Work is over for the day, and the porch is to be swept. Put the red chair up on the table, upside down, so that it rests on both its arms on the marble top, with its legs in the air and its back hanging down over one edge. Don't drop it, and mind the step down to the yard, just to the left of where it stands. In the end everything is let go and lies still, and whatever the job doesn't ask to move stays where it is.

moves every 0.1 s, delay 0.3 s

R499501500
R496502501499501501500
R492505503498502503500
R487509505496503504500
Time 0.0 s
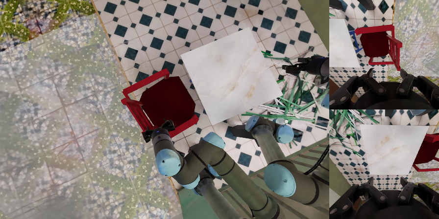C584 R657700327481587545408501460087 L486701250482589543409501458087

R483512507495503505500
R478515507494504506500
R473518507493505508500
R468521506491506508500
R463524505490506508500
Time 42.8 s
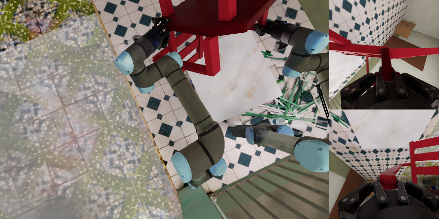C584 R623701382472565571407499464045 L505669363556532576477417551032

R508509504504503504490 L515493510507503506490
R506508503503502503490 L512494509507503505490
R506508503503503504490 L513495508507503504490
R507510503503502504490 L514496507507503504490
R508512504504503504490 L516496507507503505490
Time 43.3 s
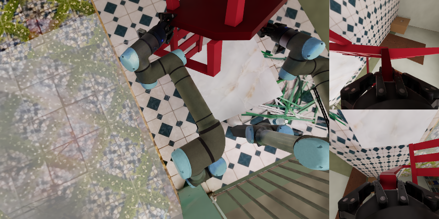C584 R627705384473560575405496469045 L510667367557529577486411544032

R508512504504503503490 L516497508507503505490
R507510504504503503490 L515497507507503505490
R508511503503503503490 L515499506506503504490
R508512503503502503490 L514501506506503504490
R508513502503502503490 L515502506506503504490
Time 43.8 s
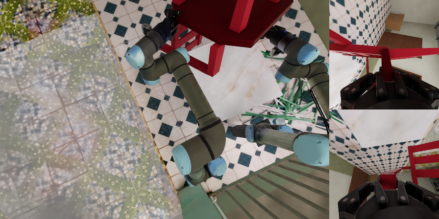C584 R631710385473554580404492473045 L516665370558525577494406535031

R508512503503502503490 L515502505507503504490
R507512503503502503490 L515502505506503504490
R506510503503502502490 L513502505506503503490
R506511502502502502490 L512503504505503503490
R507512501502502501490 L513505503505503503490
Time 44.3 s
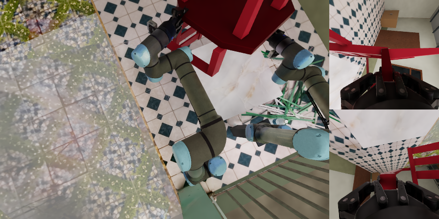C584 R635716386475549583403489477045 L522666373560521577500403526032

R508514501502502502490 L514506503505503503490
R508513501502502502490 L514507503506503502490
R508512502502502502490 L513506503506503502490
R508513502502502501490 L513507503505502502490
R508513502503502501490 L513507503505502502490
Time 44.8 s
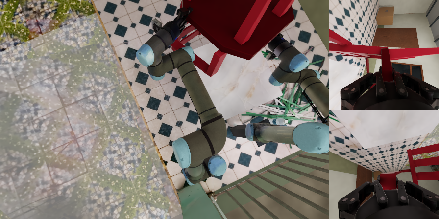C584 R638721387476546586403487480045 L527668375562518576506402518032

R505509501 L510504502504502502490
R505508500501501501490 L508506502503502501490
R505510499501501501490 L509508501503502501490
R507514499 L511511502504502501490
R507514500501502501490 L511511502504502501490
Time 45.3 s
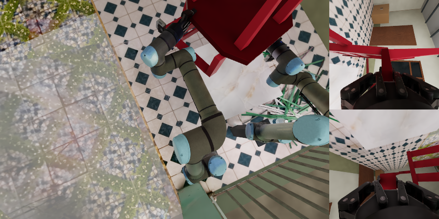C584 R642727388478543588402486483045 L532671376564514576509401511032

R507513500 L511511502504502501490
R508513500501502500490 L511512502504502501490
R508513500502502500490 L511512502503502501490
R506511500 L509509501503502501490
R506511500 L509510501503502501490
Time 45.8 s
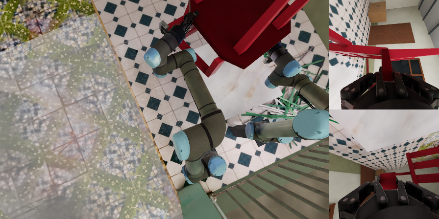C584 R645733388480542589402485485045 L536676377566511575510401505032

R507511499500501500490 L508512501503502500490
R507513499 L508515501502502500490
R507513498500502500490 L508514501502502500490
R507513499 L509514501502502500490
R508513499 L509514502503502500490
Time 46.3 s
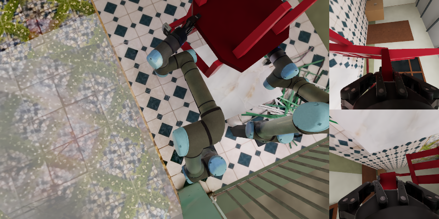C584 R649739388482541590402485487045 L539682378567508573511401501032

R508512499500501499490 L509515502503502500490
R506510499 L507512501
R505510499500502499490 L506512501
R506510499 L506513501501501500490
R507512498 L507515502502502499490
